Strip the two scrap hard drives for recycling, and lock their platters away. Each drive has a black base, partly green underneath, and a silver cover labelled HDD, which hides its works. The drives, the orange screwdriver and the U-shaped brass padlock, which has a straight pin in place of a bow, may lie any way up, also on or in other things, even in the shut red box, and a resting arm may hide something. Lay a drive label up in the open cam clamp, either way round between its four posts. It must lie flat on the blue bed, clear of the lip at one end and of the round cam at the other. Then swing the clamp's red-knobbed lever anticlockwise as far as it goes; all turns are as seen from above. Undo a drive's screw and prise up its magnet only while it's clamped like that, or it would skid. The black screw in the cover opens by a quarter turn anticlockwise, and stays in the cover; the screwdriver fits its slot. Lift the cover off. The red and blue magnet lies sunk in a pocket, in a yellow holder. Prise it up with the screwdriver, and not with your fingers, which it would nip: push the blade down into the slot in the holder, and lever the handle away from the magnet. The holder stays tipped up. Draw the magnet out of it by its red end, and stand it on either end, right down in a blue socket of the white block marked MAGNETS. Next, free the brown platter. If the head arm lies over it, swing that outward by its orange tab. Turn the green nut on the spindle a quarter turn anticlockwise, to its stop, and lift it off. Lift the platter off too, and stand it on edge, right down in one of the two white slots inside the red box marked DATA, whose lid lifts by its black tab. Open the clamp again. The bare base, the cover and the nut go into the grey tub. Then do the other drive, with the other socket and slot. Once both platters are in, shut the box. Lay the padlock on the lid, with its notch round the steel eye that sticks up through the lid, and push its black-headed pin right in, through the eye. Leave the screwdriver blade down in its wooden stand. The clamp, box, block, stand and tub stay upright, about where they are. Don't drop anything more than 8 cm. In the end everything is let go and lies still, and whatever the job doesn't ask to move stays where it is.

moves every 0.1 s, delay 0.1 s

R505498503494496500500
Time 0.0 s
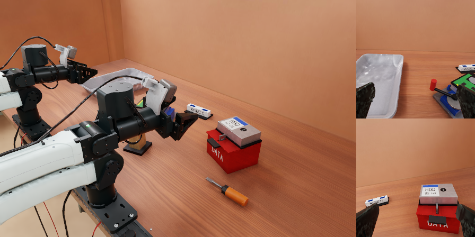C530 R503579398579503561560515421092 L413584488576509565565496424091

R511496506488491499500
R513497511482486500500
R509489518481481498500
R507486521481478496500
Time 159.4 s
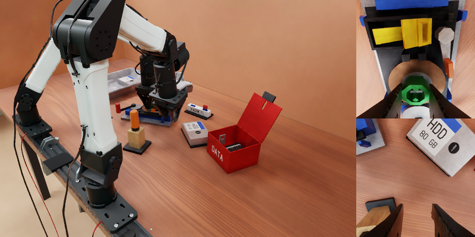C530 R492606429509598518582503443034 L469619476499600500479500402026

L499499501500431500490
L499499501500431500490
L499499501500450500490
L499499501500468500490
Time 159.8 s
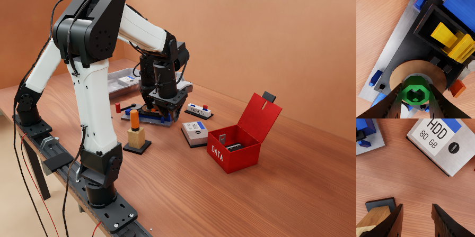C530 R492606429509598518582503443034 L469619476499600500540500408026

L500499500501483500490
L500499500500491500490
L500499501501495500490
L500499501501497499490
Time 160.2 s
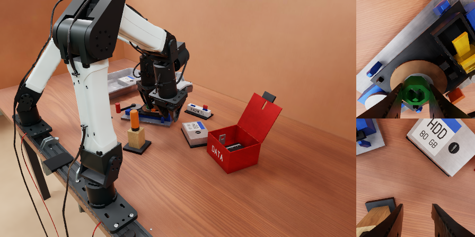C530 R492606429509598518582503443034 L469619476499600500551500414026

hold
hold
hold
hold
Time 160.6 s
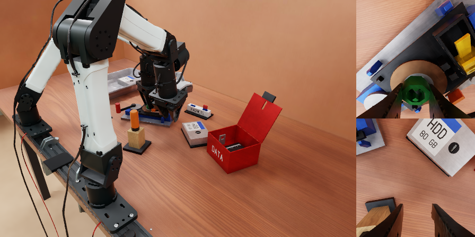C530 R492606429509598518582503443034 L469619476499600500553500415026

L502487501501500496490
L505474502502500493490
L507458504502500493490
L508443505502500493490
L500448515502501493490
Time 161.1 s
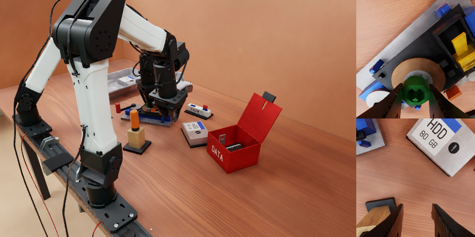C530 R492606429509598518582503443034 L470611476501600501553500415026

L488464525502501495490
L475481531501501500490
L468491534500502502490
L467495534500504502490
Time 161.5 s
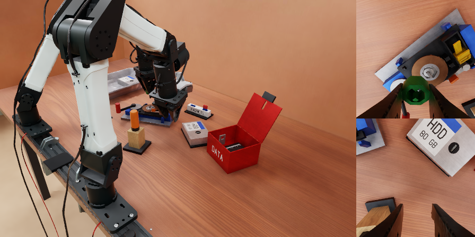C530 R492606429509598518582503443034 L466606485504600502556499417026

L467493535501505501490
L469491536501505500490
L471490536501506500490
L472491536502506500490
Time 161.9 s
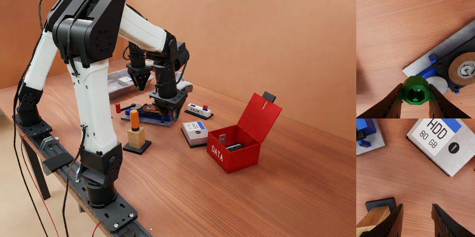C530 R492606429509598518582503443034 L455607499502600501556500417026

L473493536501506500490
L475495537501506500490
L477497539501506500490
L484497528501506500490
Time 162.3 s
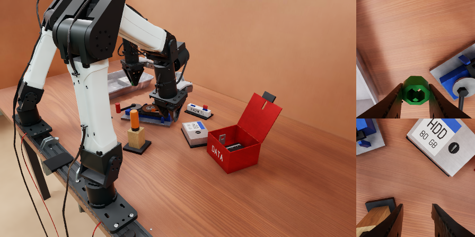C530 R492606429509598518582503443034 L447607511502600502555500417026

L485497528501506500490
L482498530501505501490
L477499537501505501490
L481501528500504502490
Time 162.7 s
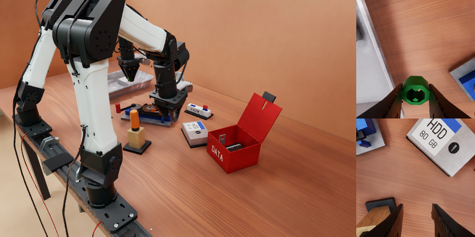C530 R492606429509598518582503443034 L442606520503600504555501416026

L481501527500505502490
L480501529500505502490
L475501535500505502490
L479501527499504502490
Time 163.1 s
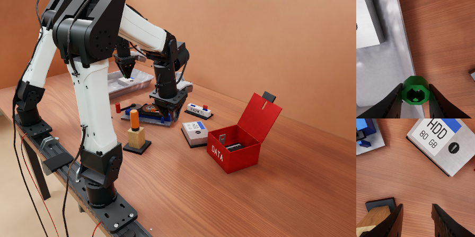C530 R492606429509598518582503443034 L437606529503600504554502416026

L480505526499505502490
L480507528500505502490
L476509534500505501490
L479507525499504502490
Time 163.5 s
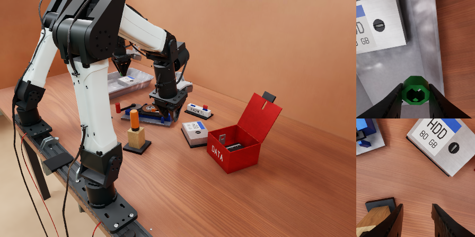C530 R492606429509598518582503443034 L431608538503600504553502415026

L480510524499504502490
L482514526499505501490
L478519530499505502490
L475525530499504502490
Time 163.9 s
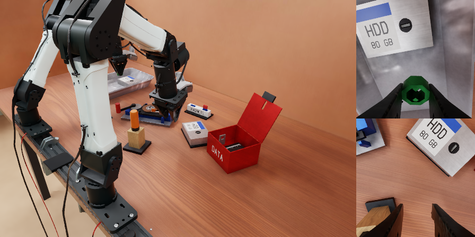C530 R492606429509598518582503443034 L425611546502600504553502415026

L479526526499504501490
L485524522500505501490
L490516515500505501490
L493515508499504501490
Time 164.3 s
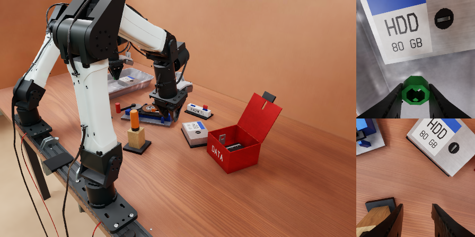C530 R492606429509598518582503443034 L419620553502600503552502415026

L495514504499503501490
L495516502499503501490
L494517499498502502490
L492519494496502503490
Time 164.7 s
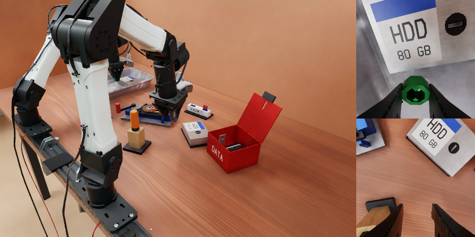C530 R492606429509598518582503443034 L420621555503600506551503414026

L491520493495502503490
L490521493495502503490
L491520493495502503490
L491519493495502503490
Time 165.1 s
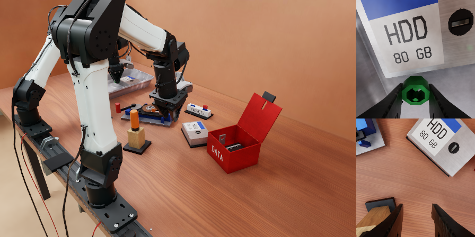C530 R492606429509598518582503443034 L420624554502600504551502414026

L491516494496502503490
L492513495496502502490
L492511495496502502490
L492511496497502502490
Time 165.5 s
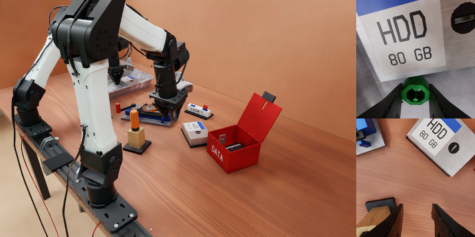C530 R492606429509598518582503443034 L419626554502600504551502414026

L492511496497502502490
L492510495496502502490
L493509496497501502490
L495505496
L498502497
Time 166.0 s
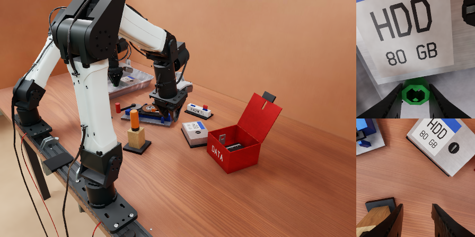C530 R492606429509598518582503443034 L418628553501600501550501413026

L499500498
hold
hold
L500500500500500500514
L500500500500500500514
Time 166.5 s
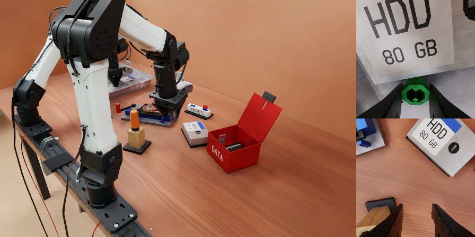C530 R492606429509598518582503443034 L418628553501600501550501413027

L500500500500500500512
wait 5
L501486503503500499500
L503473507506500497500
L504452508507500497500
L505431510507500497500
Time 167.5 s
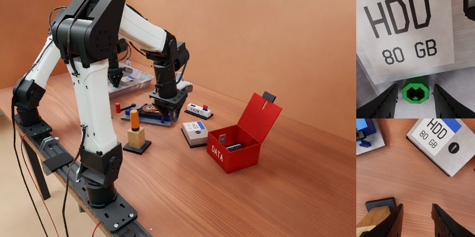C530 R492606429509598518582503443034 L416626551499600498550499413039

L514431502508504496500
L523442494510509494500
L523459481506511496500
L528473469504514498500
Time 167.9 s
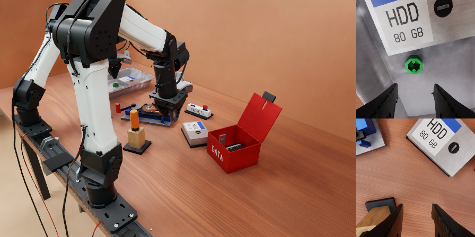C530 R492606429509598518582503443034 L420614548500600501544501410039

L530481465503515498500
L531482464504516497500
L524480479506512496500
L523479479506512495500
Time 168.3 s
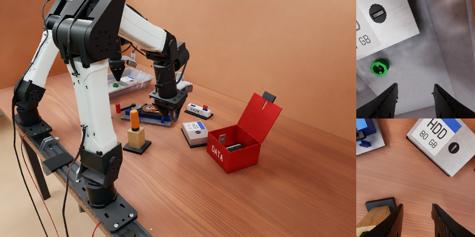C530 R492606429509598518582503443034 L427614537499600499531500405039

L525480476506513495500
L528480469505515496500
L525480477505512496500
L526480477505512495540
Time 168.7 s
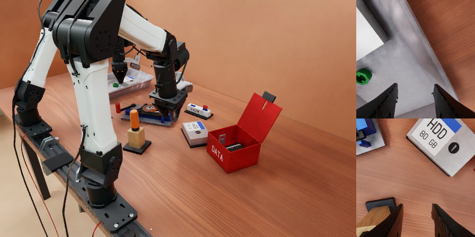C530 R492606429509598518582503443034 L434613527500600500517501401049

L526481475505513495540
L528481470504514495521
L525481477504512495500
L526481477504512494500
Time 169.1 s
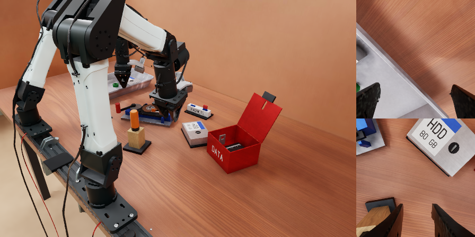C530 R492606429509598518582503443034 L440613518500600501504501400079

L527482473504513494500
L530482468504515494500
L525482475504512494500
L525481475504512494500
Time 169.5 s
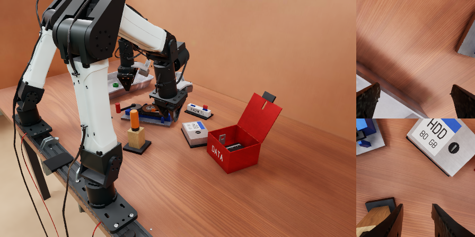C530 R492606429509598518582503443034 L446612509501600501491501400079

L526481472504512494500
L530481467504514494500
L525482474503511494500
L525484477503511494500
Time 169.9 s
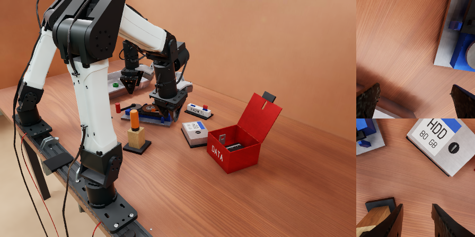C530 R492606429509598518582503443034 L452612500501600502478502402079

L529486476503512494500
L535487471503514494500
L532487476503512494500
L533487477503512494500
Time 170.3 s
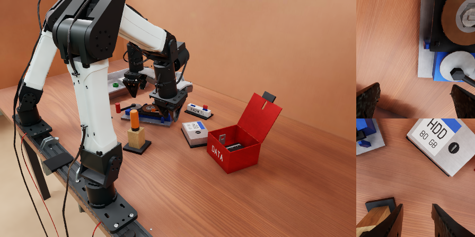C530 R492606429509598518582503443034 L458611492503600502467503406079

L531489476502512495500
L530490475502512495500
L528491474501512496500
L522496479501510497500
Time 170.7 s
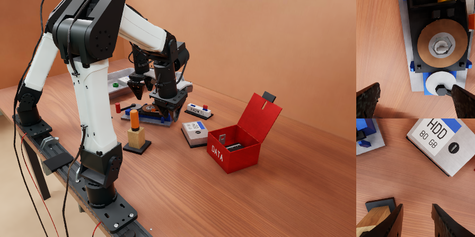C530 R492606429509598518582503443034 L465610485505600503456505410079

L517499485501507497500
L513502487500506498500
L512502488500505498500
L511502489500505498500
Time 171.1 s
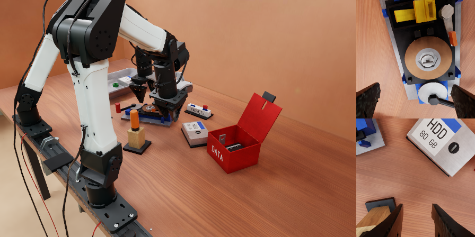C530 R492606429509598518582503443034 L467612480504600502451504413079

L512502490500504498500
L511502490500504498500
L511503490500504498500
L511501491500504497500
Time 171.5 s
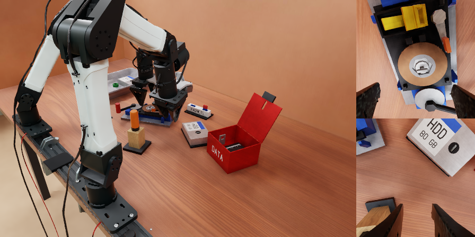C530 R492606429509598518582503443034 L467614479503600502449503414079

L510500492500503497500
L508499494500502498500
L507499495
L507499495
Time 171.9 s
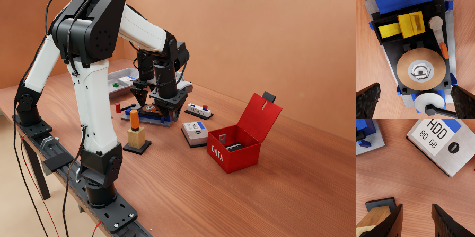C530 R492606429509598518582503443034 L468614478503600502448504415079

L507498495
L507497495500502497500
L507497496
L505497498
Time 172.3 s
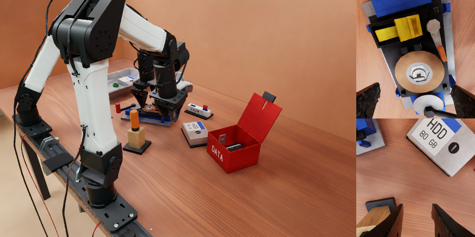C530 R492606429509598518582503443034 L469615477504600502447504415079

L503497499
L503497499
L503497499
L502497499
L502497500
L502497500
L501497500
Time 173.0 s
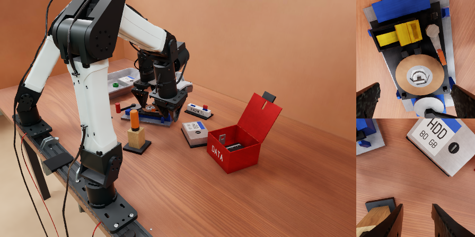C530 R492606429509598518582503443034 L470615477505600502446504416079

L501497500
L501497500
L501498501
L501498501
L501498500
L501498500
L501498501
L501498501
L501498500
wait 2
L501500499
L501501498
L501502498
L500502498
L499502499
L499502499
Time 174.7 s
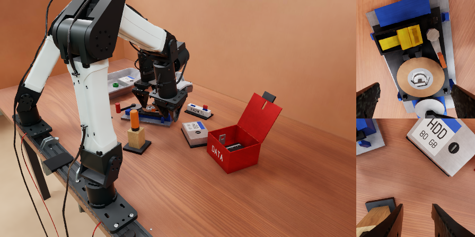C530 R492606429509598518582503443034 L471614476506600502446505416079

L499502499
L499502499
L499502499
L499502499
L498501500
L498501500
L498501500
L498502500
L498502500
L498501500
L498501500
L498502500
L498501500
L498501500
L498501500
L498501500
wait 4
L499505500500499502500
L498509500499499503500
L498512500499499503500
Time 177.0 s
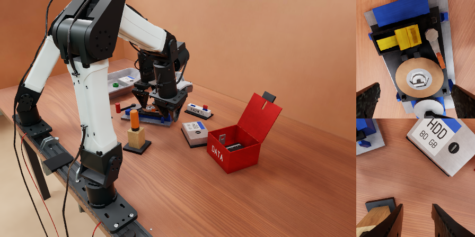C530 R492606429509598518582503443034 L470615476506600502447505416079

L497514500499500504500
L496517500499500505500
L496520500499500505500
L496522500498500506500
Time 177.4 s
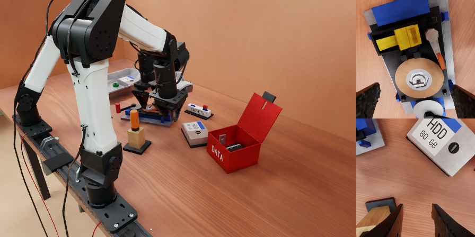C530 R492606429509598518582503443034 L470616476504600502447504416079

L496520500499500505500
L497517500499500504500
L498512500499500503500
L498512501499500503500
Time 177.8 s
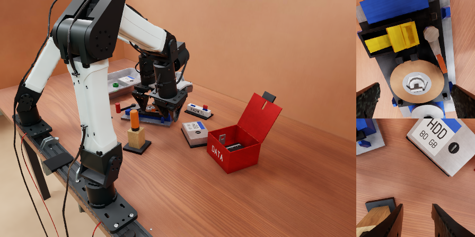C530 R492606429509598518582503443034 L469618476503600501447502416079

L498512500499500503500
L498512500499500503500
L499510500
L500505500
hold
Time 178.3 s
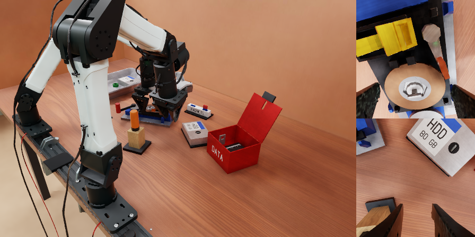C530 R492606429509598518582503443034 L469621476500600500447500416079

hold
L502499500
L502499500
L502499501
L501498501
L502498500
L502499500
L502499500
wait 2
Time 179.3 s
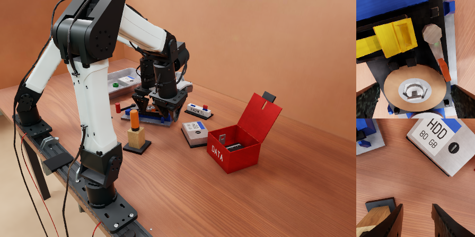C530 R492606429509598518582503443034 L469621476500600500447500416079

L500499500500500500460
L500499500500500500460
L500499500500500500460
L500500500500500500460
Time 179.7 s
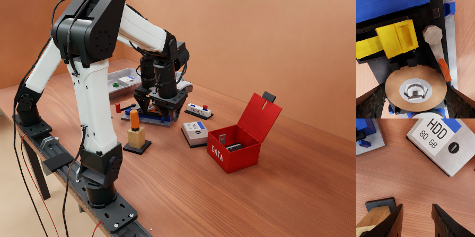C530 R492606429509598518582503443034 L469621476500600500447500416063

L501499500500500500460
L500499500
hold
hold
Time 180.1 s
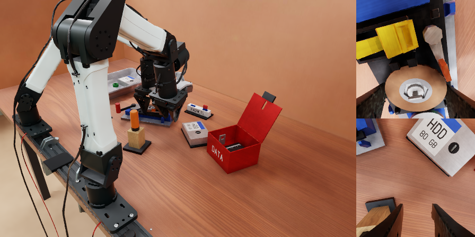C530 R492606429509598518582503443034 L469621476500600500447500416063

hold
R507491499503502505492 L503487501501500496490
R515481499507505510492 L506475502502500493490
R522472503511506513495 L508460502502500492490
R522469508514506515500 L511444502502501492490
R519471509515504516500 L514447493498503488490
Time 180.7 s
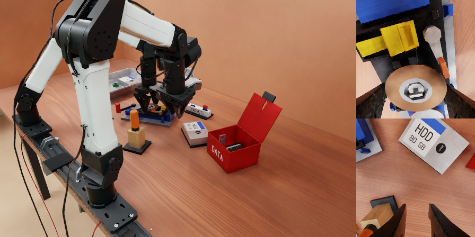C530 R499598427502597524575515436027 L470616476500600500447501416063

R517472508515504517500 L514460483494506485490
R517471508515504517500 L514475475490508483490
R518470510516504517500 L516483470488509482490
R511479510513501512500 L515487466487511482490
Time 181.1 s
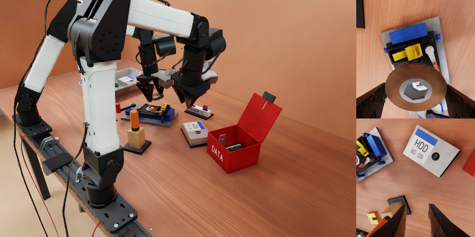C530 R506589427488592537564536432027 L478607471521598492443505418063

R504489510509499507500 L515487464486511482490
R498495508506497504500 L515485463486512481490
R499497506504498503500 L515484463485512481490
R500498505503498502500 L514484463485512481490
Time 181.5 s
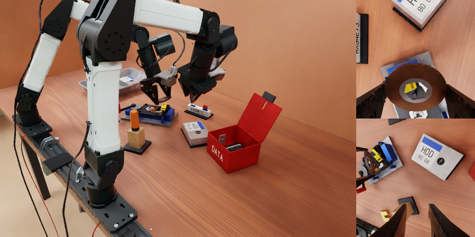C530 R506587429484590541562542434027 L486606463539589477437508422063

R501498504503499502500 L513483463485511481490
R501499503 L512488462485511483490
L511493462484511484490
L511496462484511485490
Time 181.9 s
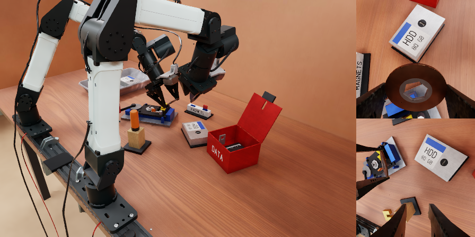C530 R506587429482589543562544435027 L493605455552577464432512427063

L509500463483511486490
L508501465484510488490
L504505467485509491490
L500509472487508495490
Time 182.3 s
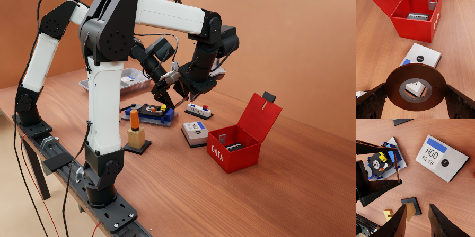C530 R506587430482588543562544435027 L501601447563559450429519432063

L495510479490505499490
L495510483491504500490
L496509484492504499490
L496510485493504499490
